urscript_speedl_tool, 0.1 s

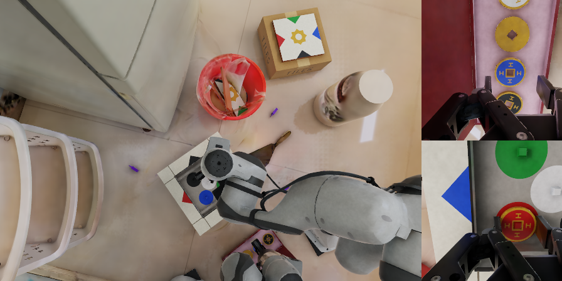R 58 1010 25, 0 100 -1, -82 0 -58, 44. L 241 1045 -283, 0 100 0, -59 0 81, 56. Camera 1100, 5 99 12, 100 -5 0

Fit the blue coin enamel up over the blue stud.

speedl(in_tool([0.000, 0.000, 0.000, 0.00, 0.00, 0.00]), a=5) # right
rq_move(243) # right
speedl(in_tool([0.004, -0.003, 0.093, 0.00, 0.00, 0.00]), a=5) # left
rq_move(94) # left
